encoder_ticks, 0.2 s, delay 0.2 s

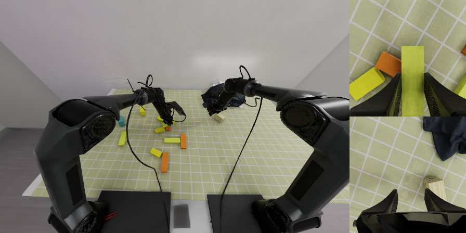R joints 9 115 -90 0 54 -12, 450 -225 76, 24 4 -97, 36 -93 5, 44. L joints -24 120 -91 -14 54 42, 398 56 51, 11 -23 -97, -88 -47 1, 28. Camera 16 28 504, 68 -1 -73, -1 -100 1
2155,3358,1023,2045,2657,1909,44,1770,3412,1007,1885,2667,2524,28

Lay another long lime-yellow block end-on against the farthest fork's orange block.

2089,3379,984,2092,2704,1770,45,1753,3479,890,1849,2738,2657,0
